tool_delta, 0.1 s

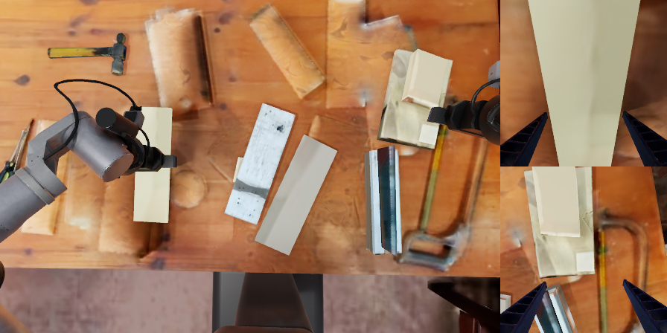R 409 695 145, 6 97 24, 96 1 -26, 102. L -286 818 72, 2 100 1, 100 -2 0, 103. Camera 833, -4 100 8, 100 4 0

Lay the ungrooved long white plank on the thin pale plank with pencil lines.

R500500500500500500501 L500500486500500500501
